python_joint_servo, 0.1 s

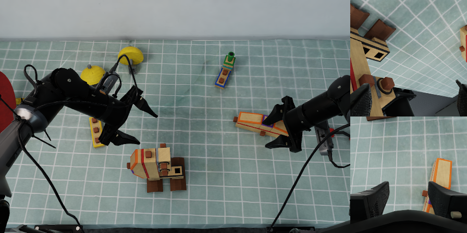R joints -12 98 -58 30 69 67, 275 -248 98, -6 50 -86, 100 -2 -8, 60. L joints -17 89 -64 -45 66 -45, 260 77 182, -5 -63 -77, 73 -55 40, 69. Camera -7 -3 852, 40 0 -92, 1 -100 0
right.servo_j([-0.213, 1.702, -1.019, 0.519, 1.201, 1.172])
right.gripper.move(0.060)
left.servo_j([-0.304, 1.555, -1.120, -0.787, 1.150, -0.786])
left.gripper.move(0.069)

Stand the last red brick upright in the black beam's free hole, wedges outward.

right.servo_j([-0.250, 1.762, -0.995, 0.623, 0.987, 1.209])
right.gripper.move(0.059)
left.servo_j([-0.303, 1.547, -1.118, -0.795, 1.148, -0.784])
left.gripper.move(0.070)
